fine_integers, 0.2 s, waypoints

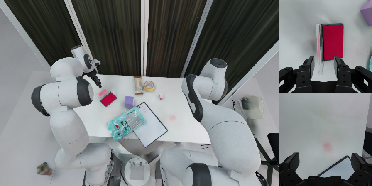R 363 -342 304, 0 -2 -100, -100 -2 0, 85. L 534 330 145, -23 -24 -94, -64 -69 33, 34. Camera -81 -30 1120, 50 3 -87, 6 -100 -1
36268,-34234,30386,22355,-21868,126,8489,53374,32994,14515,26222,-10369,-1762,3372

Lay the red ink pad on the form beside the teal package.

36057,-34148,30404,22380,-21883,127,8489,54200,33128,13798,26143,-9791,-1869,3396
